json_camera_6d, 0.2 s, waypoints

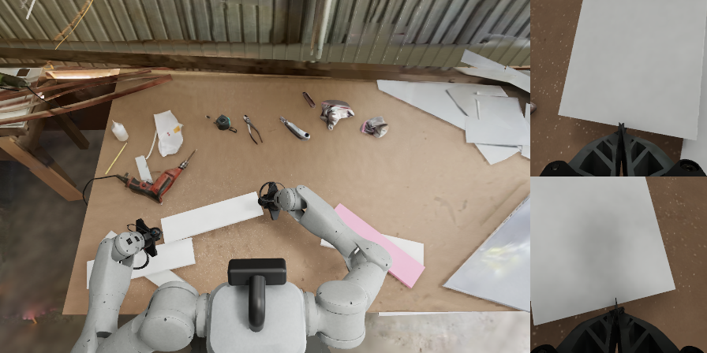R -16 107 1343, -48 12 87, -6 -99 10, 0. L -415 221 1285, 23 -4 97, 44 89 -7, 0. Camera 1292, 1 -49 -87
{"right": {"position": [-0.016, 0.107, 1.343], "rotation": [-0.877, 0.006, -0.481, -0.063, -0.993, 0.102], "gripper": 0.000}, "left": {"position": [-0.415, 0.221, 1.285], "rotation": [0.865, -0.447, -0.226, 0.444, 0.893, -0.067], "gripper": 0.000}}

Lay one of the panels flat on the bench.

{"right": {"position": [0.030, 0.098, 1.347], "rotation": [-0.885, -0.056, -0.463, 0.008, -0.995, 0.104], "gripper": 0.000}, "left": {"position": [-0.362, 0.168, 1.308], "rotation": [0.887, -0.360, -0.288, 0.353, 0.932, -0.076], "gripper": 0.000}}
